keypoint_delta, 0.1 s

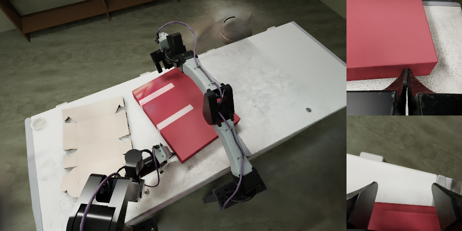R -52 712 678, -51 58 63, 78 1 62, 87. L 4 750 207, 84 20 50, 51 0 -86, 0. Camera 793, 0 89 46, 100 0 0

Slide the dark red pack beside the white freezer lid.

R500497500500498502501498502 L515491515497487509496485508
